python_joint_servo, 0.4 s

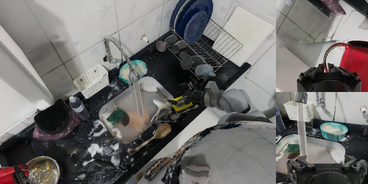R joints -122 73 72 135 20 -32 -38, 294 -343 167, 78 22 -59, 26 -97 -1, 102. L joints 120 -59 -48 -123 105 19 -16, 410 343 291, 98 -12 16, 19 77 -61, 12. Camera 85 62 985, 35 -30 -89, -66 -75 0
right.servo_j([-2.124, 1.280, 1.250, 2.352, 0.349, -0.557, -0.665])
right.gripper.move(0.102)
left.servo_j([2.096, -1.030, -0.837, -2.138, 1.840, 0.340, -0.278])
left.gripper.move(0.012)

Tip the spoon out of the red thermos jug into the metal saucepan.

left.servo_j([2.059, -1.047, -0.771, -2.069, 1.919, 0.397, -0.311])
left.gripper.move(0.000)
